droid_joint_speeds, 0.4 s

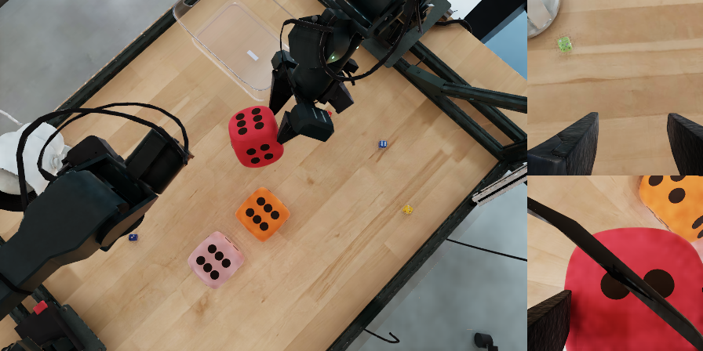R joints 1 71 37 -10 -2 -137, 3 -116 143, -2 71 -71, -72 48 50, 67. L joints 9 103 82 -64 -27 -78, 112 120 148, 47 -4 -88, -8 -100 0, 37. Camera -105 21 705, 11 -10 -99, -71 -71 0

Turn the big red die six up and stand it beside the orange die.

[0.75, 0.07, -0.53, 0.64, 0.57, -0.71, 0.24, 0.00, 0.00, 0.00, 0.00, 0.00, 0.00, 0.55]
